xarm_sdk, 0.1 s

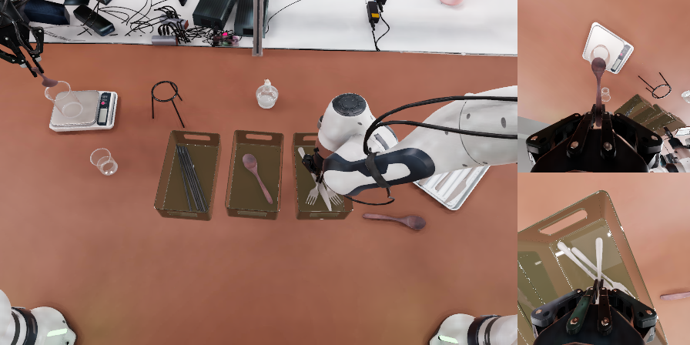R 444 -191 34, 0 -1 -100, -39 -92 1, 7. L 609 564 288, -35 -23 -91, 54 -84 0, 15. Camera -5 5 961, 45 -1 -89, 1 -100 2
right.set_servo_cartesian([444.0, -191.0, 34.4, 179.6, 0.1, -22.7])
right.set_gripper_position(63)
left.set_servo_cartesian([609.1, 563.8, 288.5, 179.7, 24.7, 32.6])
left.set_gripper_position(139)

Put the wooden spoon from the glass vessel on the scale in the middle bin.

right.set_servo_cartesian([447.1, -187.7, 32.2, 180.0, 0.1, -22.9])
right.set_gripper_position(0)
left.set_servo_cartesian([609.0, 563.7, 288.5, 179.7, 24.7, 32.6])
left.set_gripper_position(5)
